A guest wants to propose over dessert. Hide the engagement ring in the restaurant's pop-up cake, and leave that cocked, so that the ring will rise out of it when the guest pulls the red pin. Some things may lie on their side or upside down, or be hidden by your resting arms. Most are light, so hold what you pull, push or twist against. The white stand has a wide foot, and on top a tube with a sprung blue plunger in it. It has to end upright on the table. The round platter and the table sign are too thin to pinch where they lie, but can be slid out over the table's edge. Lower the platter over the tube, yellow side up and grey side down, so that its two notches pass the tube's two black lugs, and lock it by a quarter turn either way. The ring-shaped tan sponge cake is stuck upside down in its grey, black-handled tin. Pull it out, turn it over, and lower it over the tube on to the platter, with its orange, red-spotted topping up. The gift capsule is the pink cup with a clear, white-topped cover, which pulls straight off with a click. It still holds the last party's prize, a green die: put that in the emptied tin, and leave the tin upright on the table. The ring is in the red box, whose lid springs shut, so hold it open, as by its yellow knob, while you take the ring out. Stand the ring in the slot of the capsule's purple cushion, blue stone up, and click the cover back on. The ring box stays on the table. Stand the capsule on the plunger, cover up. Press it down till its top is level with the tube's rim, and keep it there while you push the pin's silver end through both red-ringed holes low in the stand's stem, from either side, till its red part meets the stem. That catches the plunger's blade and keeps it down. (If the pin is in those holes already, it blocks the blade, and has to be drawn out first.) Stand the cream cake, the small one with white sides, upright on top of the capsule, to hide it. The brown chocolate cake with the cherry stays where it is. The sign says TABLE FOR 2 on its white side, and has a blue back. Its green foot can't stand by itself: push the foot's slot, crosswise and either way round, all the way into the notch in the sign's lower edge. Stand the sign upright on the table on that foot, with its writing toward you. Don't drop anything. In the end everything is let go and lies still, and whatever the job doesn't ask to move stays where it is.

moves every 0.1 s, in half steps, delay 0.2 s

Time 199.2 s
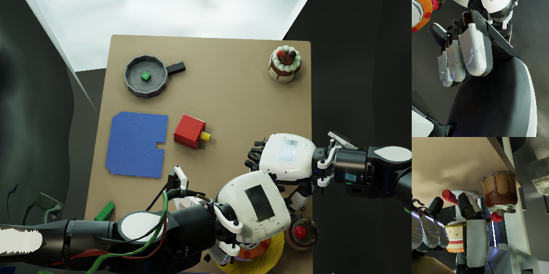C572 R536705291453550427584498445025 L522678270531576443587501549054

R539456603500540503500 L428508587493450498500
R546458626501550504500 L411530602493442498500
R549460635503554506500 L408548607492440497500
R549464635500554508500 L406560604492444497500
R545468630501552510500 L406564601493446496500
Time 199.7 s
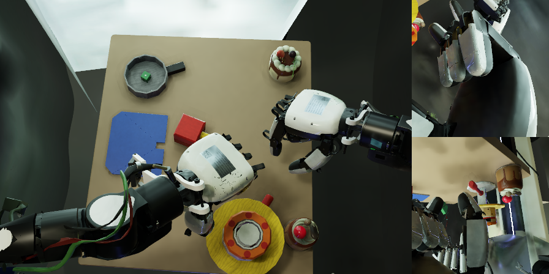C572 R545695313431547445563501422025 L509680288555570454564500577054

R542472633502552511500 L406564599493448493500
R541478634501552513500 L405564594495452494500
R531494630498550513500 L406566590496454493500
R521506625497550511500 L411566586497456491500
R501526600494540505500 L434560564499468496500
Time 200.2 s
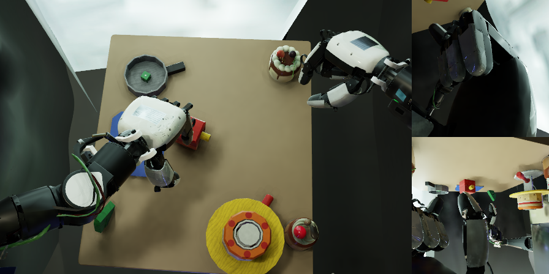C572 R556688344409538481522504403025 L491693310577560478526501596054

R486538576491532503500 L456552544500478500500
R480530540494516503500 L497550517500490500500
R480514513 L520552501
R489504502 L531550495
L533550494
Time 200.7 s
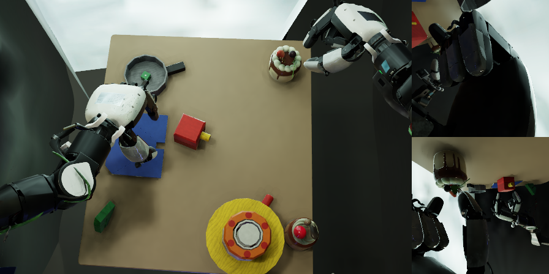C572 R555694359406534500500500400025 L483704320582558494508499600054

L521534497
L510518496
L503506500
L499504501
L497504503
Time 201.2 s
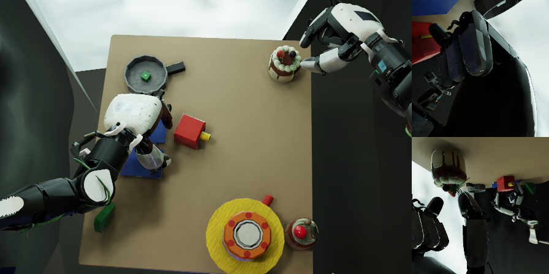C572 R555693359406534500500501400025 L488710319582557492510501600054

L497504500
hold
hold
hold
hold
